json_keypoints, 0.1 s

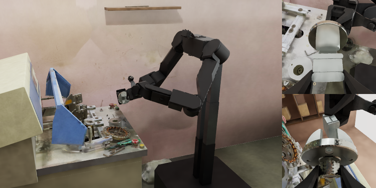R 497 -91 159, 27 93 25, 11 -29 95, 30. L 474 11 195, 19 -75 -63, -97 -26 2, 42. Camera 996 1621 834, -32 -88 -34, -94 35 0
{"right": {"points": [464.7, -202.8, 128.6, 494.4, -84.1, 135.1, 500.0, -98.5, 182.4]}, "left": {"points": [451.6, 101.2, 270.4, 444.0, 2.7, 195.6, 503.6, 18.7, 194.0]}}

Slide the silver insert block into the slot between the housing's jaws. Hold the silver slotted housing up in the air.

{"right": {"points": [469.6, -200.2, 145.2, 499.9, -86.5, 170.7, 501.3, -92.9, 189.6]}, "left": {"points": [453.4, 86.6, 263.5, 465.0, -6.8, 188.4, 484.3, -1.7, 187.7]}}
